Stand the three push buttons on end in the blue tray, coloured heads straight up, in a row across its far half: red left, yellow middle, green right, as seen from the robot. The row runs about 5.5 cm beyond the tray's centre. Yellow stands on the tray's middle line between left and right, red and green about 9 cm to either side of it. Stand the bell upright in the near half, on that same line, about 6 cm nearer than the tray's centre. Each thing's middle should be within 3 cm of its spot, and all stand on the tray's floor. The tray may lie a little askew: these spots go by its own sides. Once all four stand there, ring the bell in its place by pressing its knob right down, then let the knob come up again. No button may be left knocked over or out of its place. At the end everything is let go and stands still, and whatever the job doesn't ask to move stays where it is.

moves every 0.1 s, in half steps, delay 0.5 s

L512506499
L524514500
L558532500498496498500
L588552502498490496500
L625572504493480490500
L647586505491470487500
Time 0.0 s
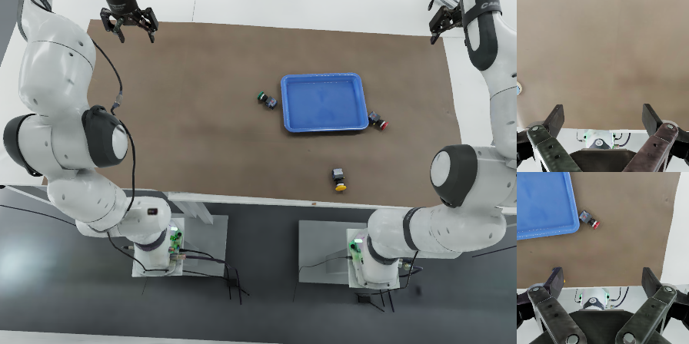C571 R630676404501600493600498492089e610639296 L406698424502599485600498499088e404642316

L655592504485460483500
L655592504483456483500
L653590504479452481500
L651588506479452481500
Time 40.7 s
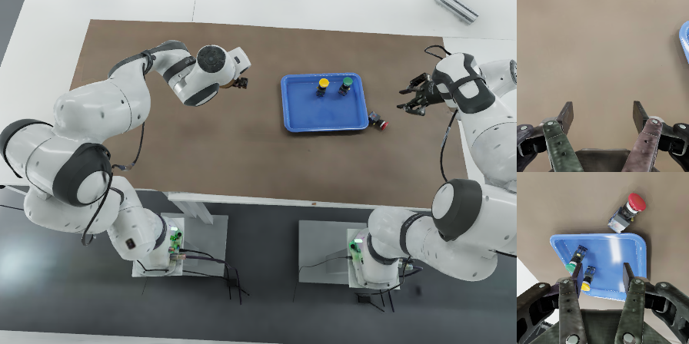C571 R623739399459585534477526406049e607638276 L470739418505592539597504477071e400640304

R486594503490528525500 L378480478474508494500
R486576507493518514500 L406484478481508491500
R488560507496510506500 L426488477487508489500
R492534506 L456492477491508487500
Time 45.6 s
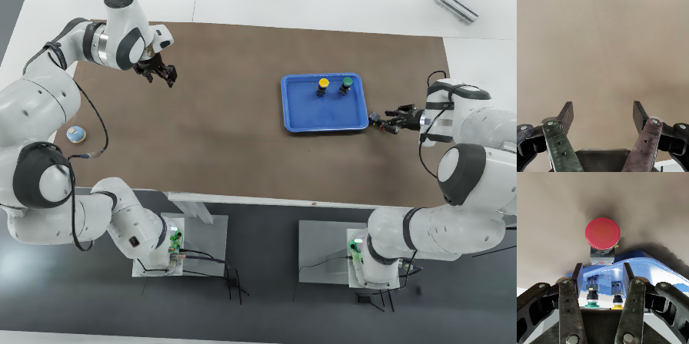C571 R619769399449572546433500426049e613639295 L415732412502600501596499473071e383642297

R495504520
R499500516
R501498514
R501496512
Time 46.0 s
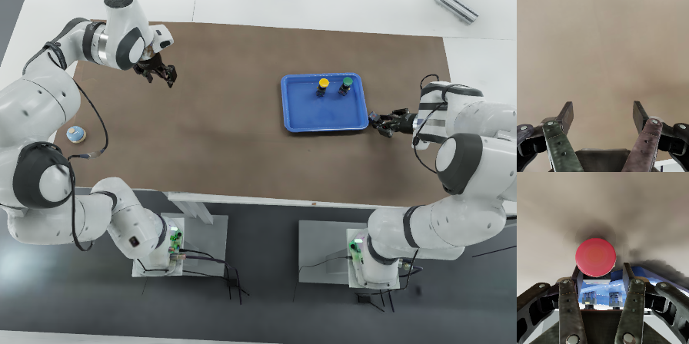C571 R616776399449573545433500426049e614640301 L415732412502600501596499473071e383642297

R501496512
R501498512
R501500508500500500460
R500502504500500500460
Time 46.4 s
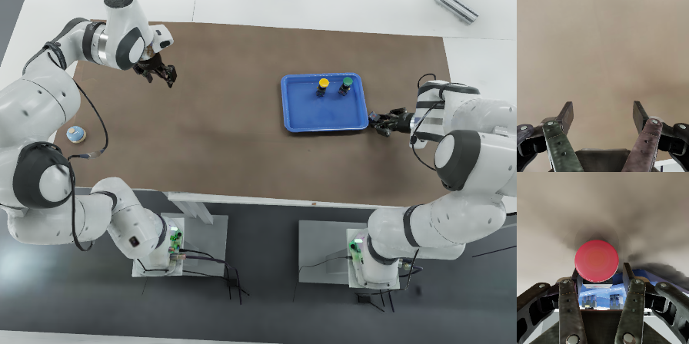C571 R616777400449573545433500425049e614641303 L415732412502600501596499473071e383642297

R502502500500500500460
R502502500500500502466
R502502498500500502466
R502502498500500502466
R502502498
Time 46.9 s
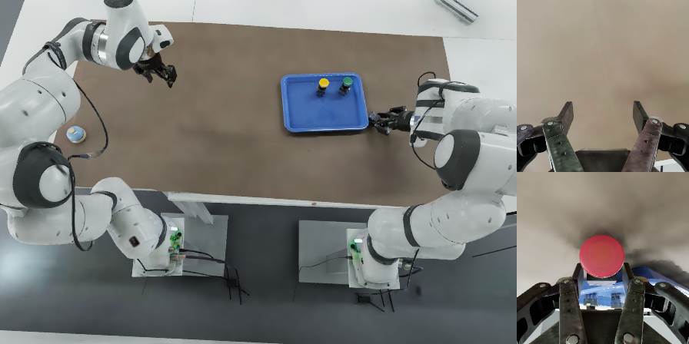C571 R615777402449573546434500425041e614641304 L415732412502600501596499473071e383642297

R502502498
R502502498
R500502498
hold
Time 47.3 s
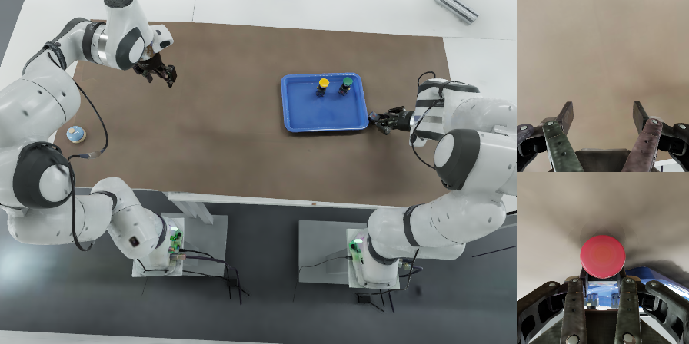C571 R616777402449573546433500425034e615641304 L415732412502600501596499473071e383642297

hold
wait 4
R504488494
R507476492
R505434486500498496490
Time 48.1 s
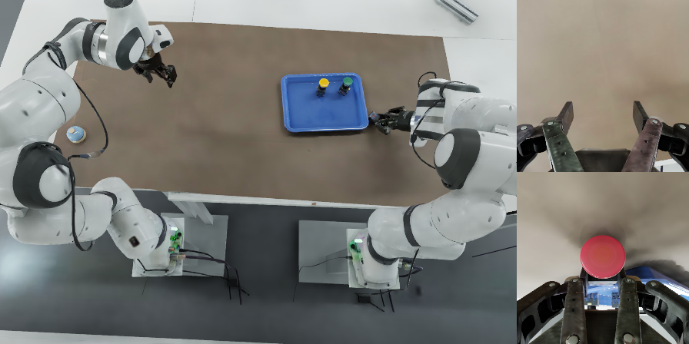C571 R616777402448572546433500425034e615641304 L415732412502600501596499473071e383642297

R503394480501498492490
R469360488507492478490
R434336496512486463490
R406352500515480447490
R392378501516478437490
R392408503516476433490
R398428508516474433490
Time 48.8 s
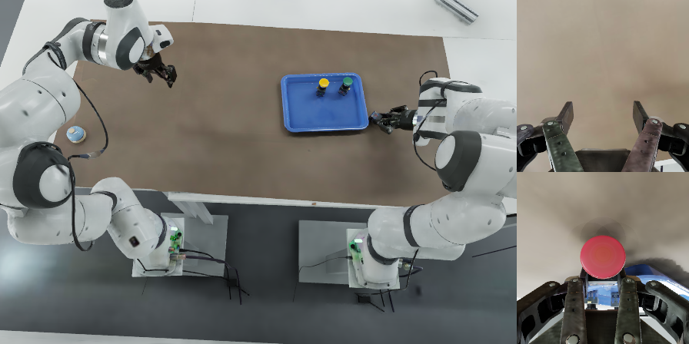C571 R617773402449574544435501424034e614640300 L415732412502600501596499473071e383642297

R405442516512472435490
R409446524512472435490
R414448532510472435490
R414446540510472435490
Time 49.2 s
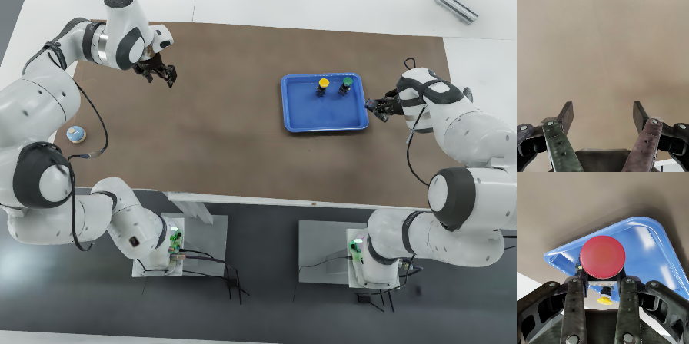C571 R605755405463582543447520417034e606638285 L415732412502600501596499473071e383642297

R415446544508472435490
R413450546506472435490
R415456546502474438490
R417460547500474440490
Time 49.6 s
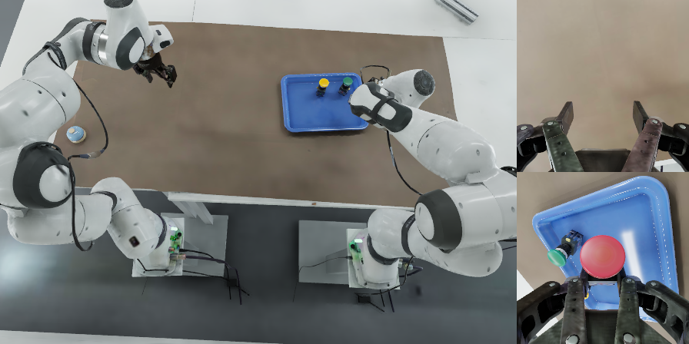C571 R588751407484590541472536411034e598638280 L415732412502600501596499473071e383642297

R431466547499480452490
R443470544500484464490
R456476539500488472490
R462480534502490476490
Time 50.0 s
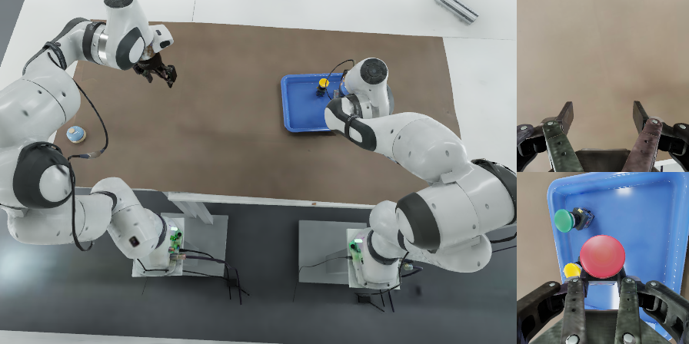C571 R574747412506591541502541409034e590640282 L415732412502600501596499473071e383642297

R464484530503492478490
R462484528503492478490
R448494537498486462490
R433508544494478444490
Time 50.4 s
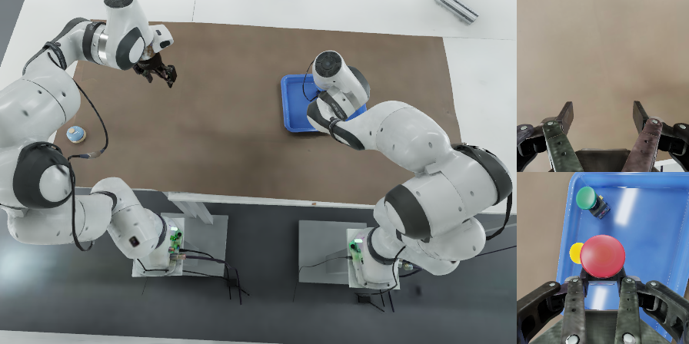C571 R564745417524589540523534409034e587641289 L415732412502600501596499473071e383642297

R425540557490474431490
R424574567491474420490
R443614574493480426490
R461638575496486436490
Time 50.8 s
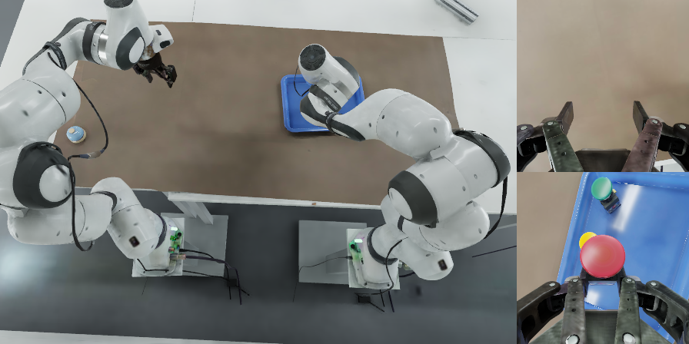C571 R557744420527588538531530410034e587642296 L415732412502600501596499473071e383642297

R484632567501492452490
R500612556504496468490
R505574542505498480490
R500546532505496488490
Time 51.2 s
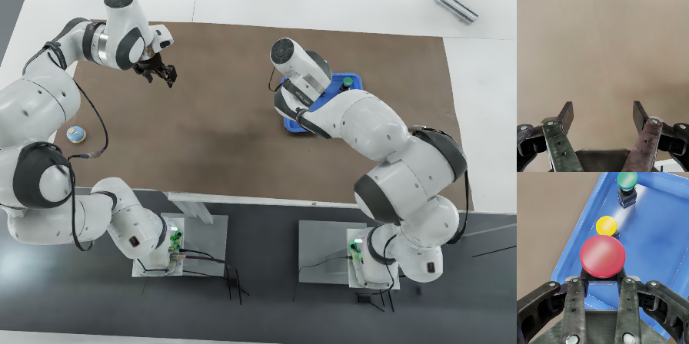C571 R546745424539585535549513414034e571650299 L415732412502600501596499473071e383642297

R496522524508496494490
R491512519508496495490
R491510515508498495490
R491510513508498494490
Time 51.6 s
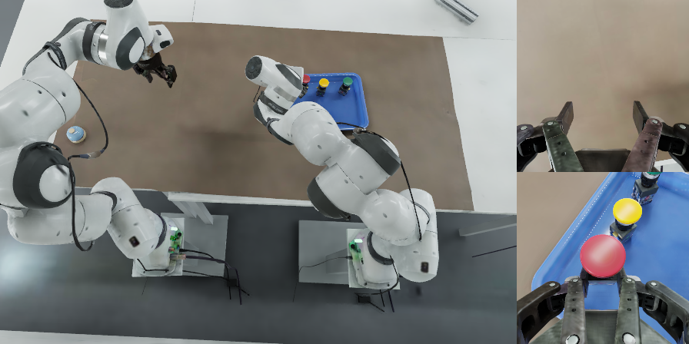C571 R544764431555576534554500416034e551667306 L415732412502600501596499473071e383642297

R491510513508498494490
R493510512508498494490
R493520512506498494490
R495528510506498494490
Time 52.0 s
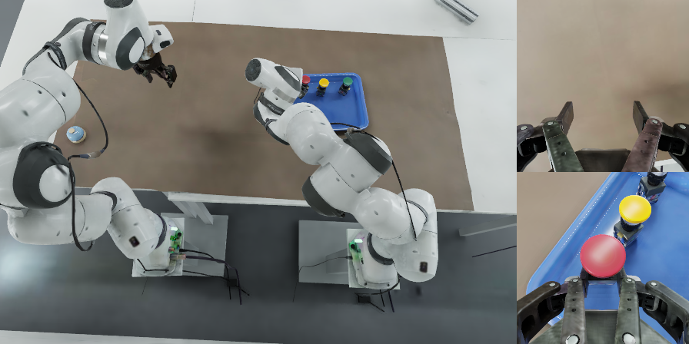C571 R545767432556576535554499416034e549670308 L415732412502600501596499473071e383642297

R497532508506500496490
R496530506
R498524504
R498518502
R498512502
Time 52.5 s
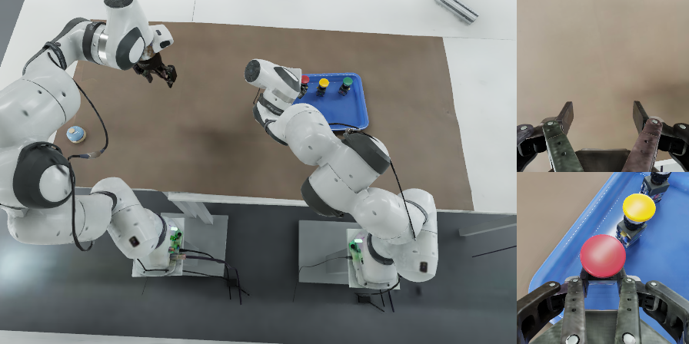C571 R544768433556575536555499417034e548672308 L415732412502600501596499473071e383642297

R498506502
R498504502
hold
hold
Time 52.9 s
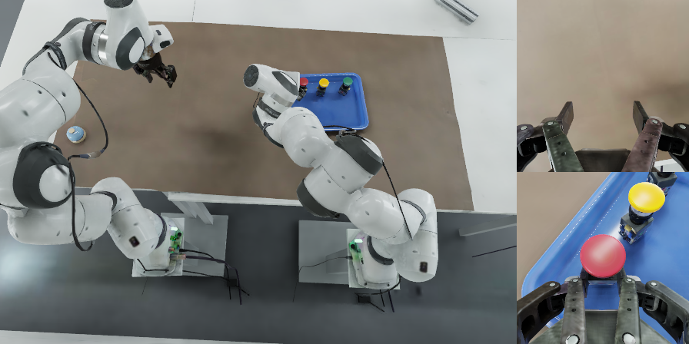C571 R544772434557574537556498417034e546675308 L415732412502600501596499473071e383642297

hold
hold
hold
hold
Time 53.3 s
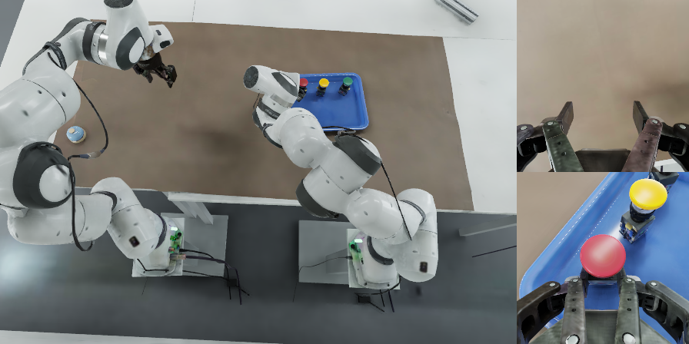C571 R544773434557574537556498417034e545675308 L415732412502600501596499473071e383642297

hold
R498498500500500498537 L488504495
R498498500500500498537 L473506492
R500496500500500498537 L437516482500498500500
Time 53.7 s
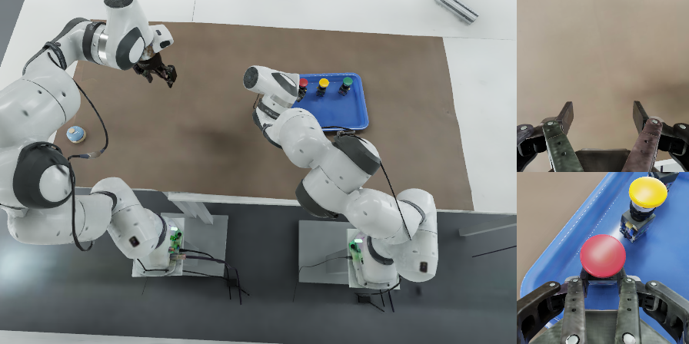C571 R544774434557573537555500416034e545676308 L415732412502600501596499473071e383642297

R502496498500500498529 L402524470500496500500
R502484496498500500515 L365534459500492500500
R499472492 L340540450502488500500
R495432486 L328542445506486500500
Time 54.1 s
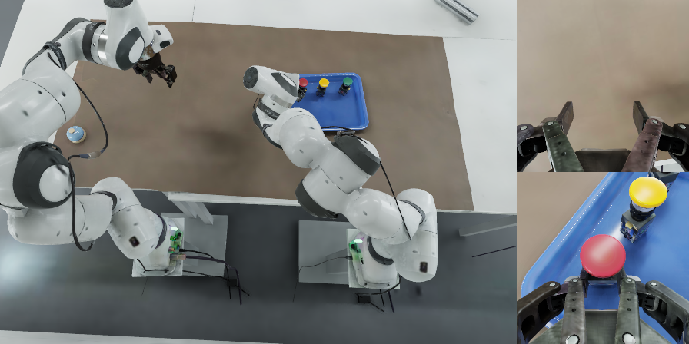C571 R544774434557573537555500416038e545676308 L415732412502600501596499473071e383642297

R495396478 L328544443508484497500
R500354464494502502500 L332546445508484497510
R507326453488500507500 L336548446508484499510
R535318446483498515500 L338552450508484499517
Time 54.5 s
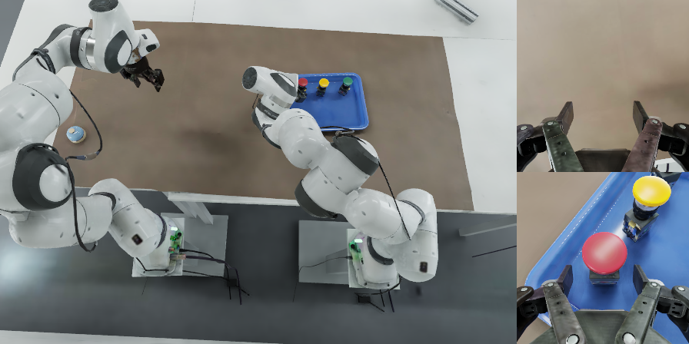C571 R543773435557573538555500417071e545676308 L401736409501600498597499477071e382642294

R562324442475498524500 L339554454508484501508
R604350441470498530500 L339560456506486502508
R634380437466498534500 L337564458506484504500
R662422436464496536500 L353566465504488506500
